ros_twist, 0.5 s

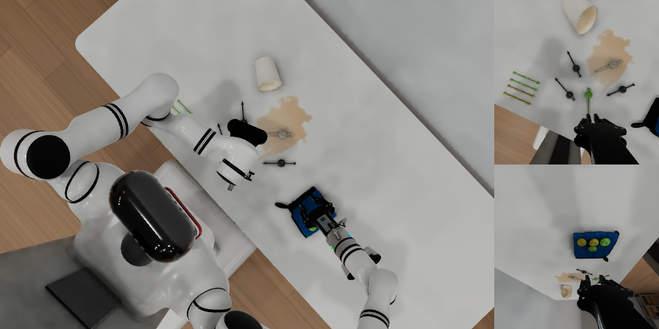R 293 -206 91, 15 68 -72, -98 21 0, 30. L 223 -9 45, 0 0 -100, 35 -94 0, 13. Camera 197 -74 1321, 5 5 -100, 69 -72 0

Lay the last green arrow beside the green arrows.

right_twist: {linear: {x: 0.000, y: 0.000, z: 0.000}, angular: {x: 0.00, y: 0.00, z: 0.00}}
right_gripper: {position: 0.028}
left_twist: {linear: {x: 0.031, y: 0.015, z: -0.063}, angular: {x: 0.00, y: -0.01, z: 0.00}}
left_gripper: {position: 0.007}
